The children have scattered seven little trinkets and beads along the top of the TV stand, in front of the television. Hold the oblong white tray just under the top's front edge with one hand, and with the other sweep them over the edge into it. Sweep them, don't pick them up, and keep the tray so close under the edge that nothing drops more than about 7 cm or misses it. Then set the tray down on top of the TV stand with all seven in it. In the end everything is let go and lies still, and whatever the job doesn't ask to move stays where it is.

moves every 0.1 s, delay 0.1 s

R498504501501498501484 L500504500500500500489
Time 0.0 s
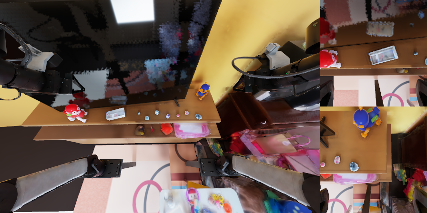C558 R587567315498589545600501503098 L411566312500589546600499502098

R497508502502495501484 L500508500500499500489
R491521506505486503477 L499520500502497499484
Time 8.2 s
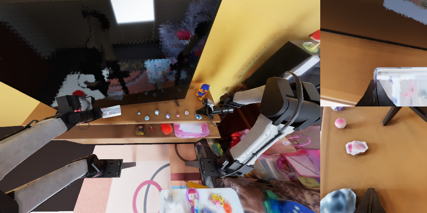C558 R564641326418555513520507598000 L408626318497581559595485525002

R504465512508500496500 L566516467497499498498
R502465518511501500500 L563517466497496498498
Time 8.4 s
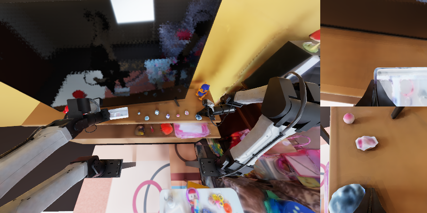C558 R565640323420560509519510598000 L422625314502580560597483518002

R501467519511501502500 L559516467498494499498
R500469519511501503500 L556515469499492500498
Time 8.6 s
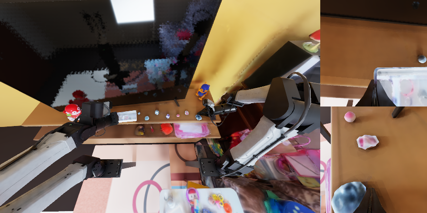C558 R566640323422562509519510598000 L437625310507580560598482512002

R499469521511501504500 L553515471500491501498
R499469521512502504500 L551514474501490502498
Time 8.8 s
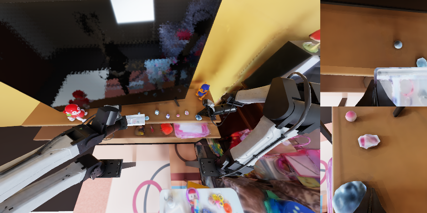C558 R566640322422562508519511598000 L449626304510580559598482508002

R499469522512502504500 L553506480503490501498
R498472518510501504500 L558498489506491499498
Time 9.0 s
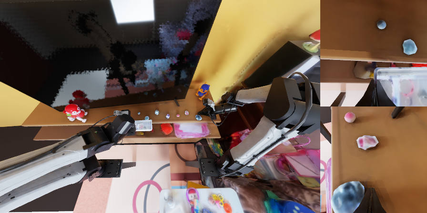C558 R566638324422562510519508598000 L460629298509581558598484507002

R497480514507501505500 L560498492507492498498
R497489506503501504500 L561505498506494499498
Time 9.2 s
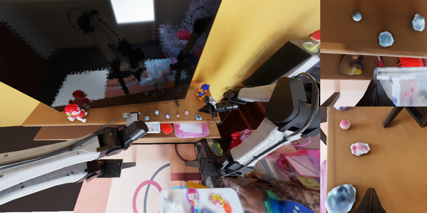C558 R566634327422561514519502598000 L472628295510580559598483506002

R497495501501501503500 L561511502506495500498
R498498500 L560528505506497500498
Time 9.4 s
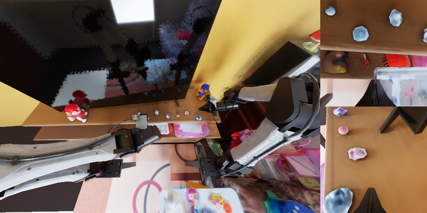C558 R566633328421559515520501598000 L484629294510579561598482506002

L560541506506499500498
L557552505505500502498
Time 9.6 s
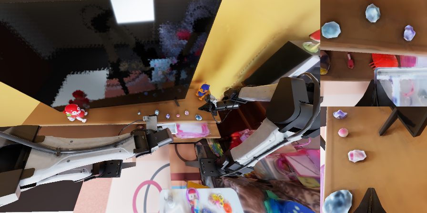C558 R566632328420558516520501598000 L497633295513577563598480505002

R500502498 L556555504504501504498
R500502498 L559541504504501503498
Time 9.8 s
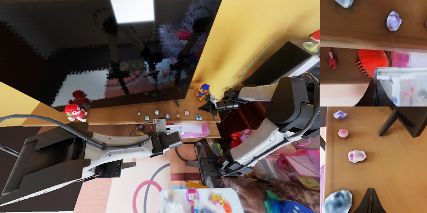C558 R566632328420558516520501598000 L508641295513576563598480503002

R500502498 L562528505504501503498
R500502498 L561514510504500502498
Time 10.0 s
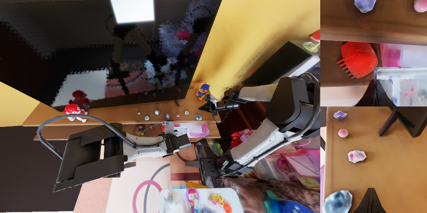C558 R566632328420558516520501598000 L520648295514576564598481501002

R500502498 L557510514504499502498
R500502498 L536510517503498503498
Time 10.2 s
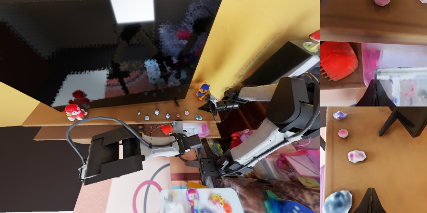C558 R566632328420558516520501598000 L532648296516575564598480500002

R500502498 L518512517502498503498
R500502498 L501514513502498504498
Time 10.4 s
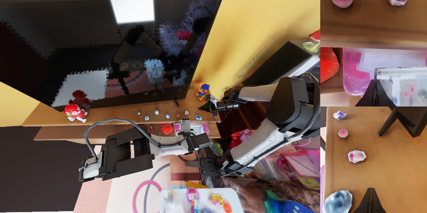C558 R566632328420558516520501598000 L541647298517574565598478499002

R500501498 L493515512502498505498
L489517509502499506498
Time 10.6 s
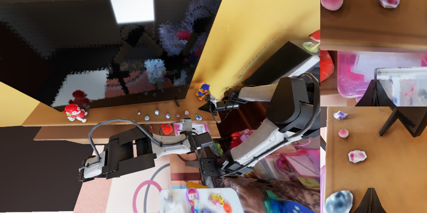C558 R565632328420558516520501598000 L543647299518574565597477500002

L490516508502499506498
L490516508501499506498
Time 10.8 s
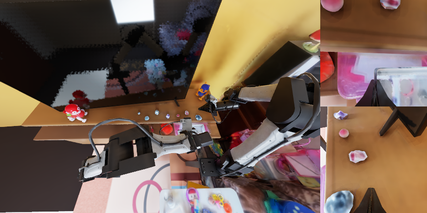C558 R565632328420558516520502598000 L543647299517574565597477500002

L490516508501499506498
L491514506501499505498
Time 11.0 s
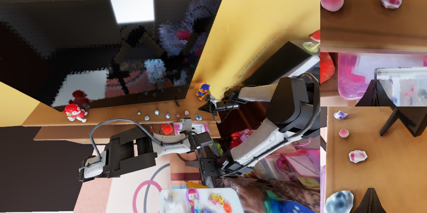C558 R565632328420558516520502598000 L542648300516574565598479500002

L494507504501499503498
L497502501
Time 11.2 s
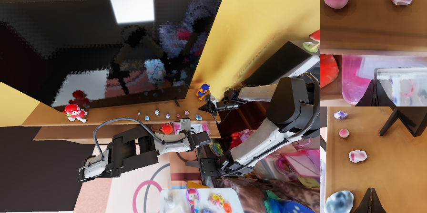C558 R565632328420558516520502598000 L540651301514574566598481500002

hold
hold
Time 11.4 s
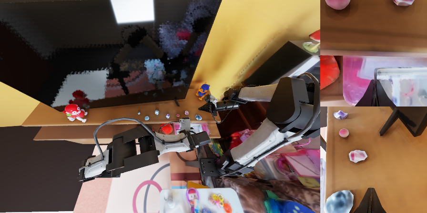C558 R565632328420558516520502598000 L540651301513574566598482501002

hold
hold
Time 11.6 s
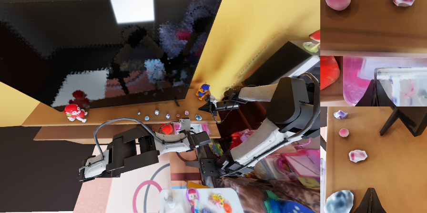C558 R566632328420558516520502598000 L540651301513574566598482501002

R502504500 L499501500
R504508499 L500501500
R503517499 L501501502
R503527499 L503501504
R502529497 L505500506
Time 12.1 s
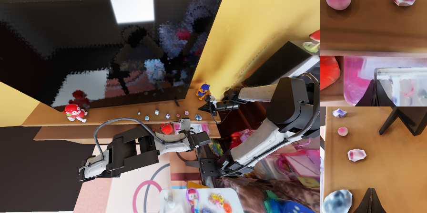C558 R566633328421558517520499598000 L540651301513574566598482501002

R501528495496499501500 L506499506
R501519495497499501500 L505498504
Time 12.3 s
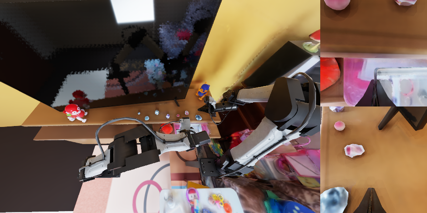C558 R566636328421558517520499598000 L540651302512574566599483501002

R501514497 L504498502
R501512497 L504498501
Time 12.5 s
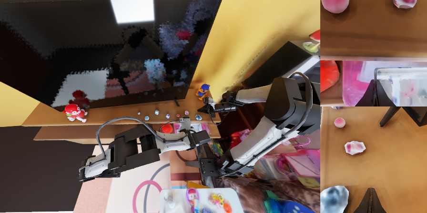C558 R566638328421559516520500598000 L540651303512574566599483501002

R501512497 L504498501
R501512495497500502500 L504498501
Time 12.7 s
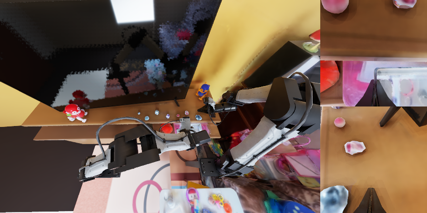C558 R566638328421559516520499598000 L541651303512574566598483501002

R500511494497500501500 L503499501
R494508477 L502500500
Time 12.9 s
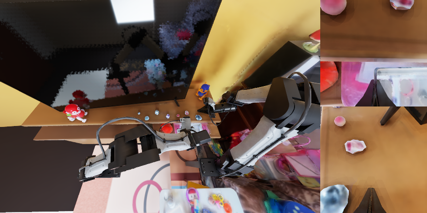C558 R566639328420559516520500598000 L541651303513574566598482501002

R488506461
R486499453
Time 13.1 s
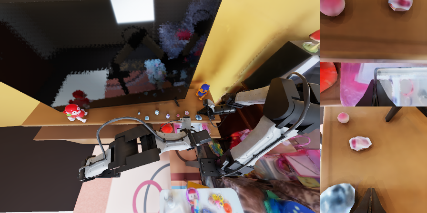C558 R565641323420558515520502598000 L541651303513574567598482501002

R488494457
R494485477 L500500500
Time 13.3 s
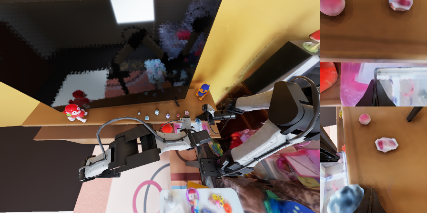C558 R562641314420558514520505598000 L541651303513574566598482501002

R499477493503500499500
R497476512505501499500 L489500499
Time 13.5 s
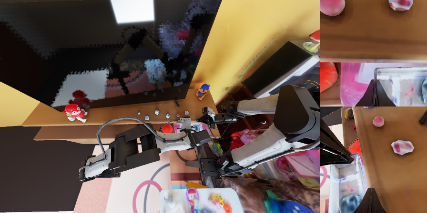C558 R560638310420558514520504598000 L541651303513574566598482501002

R492479523506503499500 L478500499
R488485533506505499500 L471500498
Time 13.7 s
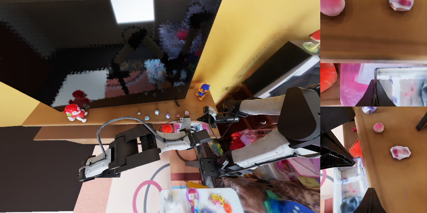C558 R560635311421559516520501598000 L540652303512574566598483501002

R483488536504506500500 L472491499
R482490537501507501500 L480481500501500496498
